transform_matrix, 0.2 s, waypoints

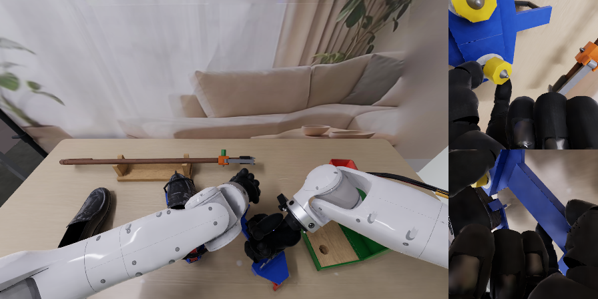R 342 -88 76, 17 10 -98, 45 -89 -1, 25, tips -10 -130 202, 8 -165 202, -4 -124 119, -5 -129 104, 21 -117 96. L 453 -68 88, -4 -9 -99, 92 -38 0, 24, tips -16 141 203, 5 167 191, -4 128 108, 4 136 94, 15 128 80. Camera 161 -10 622, 70 1 -72, 0 -100 -1
right matrix: 0.875 0.452 0.172 0.342 0.442 -0.892 0.098 -0.088 0.197 -0.010 -0.980 0.076; gripper: 0.025; thumb: -0.010 -0.130 0.202; index: 0.008 -0.165 0.202; middle: -0.004 -0.124 0.119; ring: -0.005 -0.129 0.104; little: 0.021 -0.117 0.096
left matrix: 0.378 0.925 -0.042 0.453 0.920 -0.380 -0.093 -0.068 -0.102 -0.004 -0.995 0.088; gripper: 0.024; thumb: -0.016 0.141 0.203; index: 0.005 0.167 0.191; middle: -0.004 0.128 0.108; ring: 0.004 0.136 0.094; little: 0.015 0.128 0.080

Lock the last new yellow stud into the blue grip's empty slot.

right matrix: 0.875 0.452 0.171 0.342 0.442 -0.892 0.096 -0.088 0.196 -0.008 -0.981 0.076; gripper: 0.000; thumb: -0.011 -0.131 0.202; middle: -0.004 -0.123 0.120
left matrix: 0.318 0.946 -0.070 0.451 0.939 -0.324 -0.111 -0.067 -0.128 -0.031 -0.991 0.088; gripper: 0.033; thumb: -0.018 0.140 0.203; index: 0.004 0.168 0.192
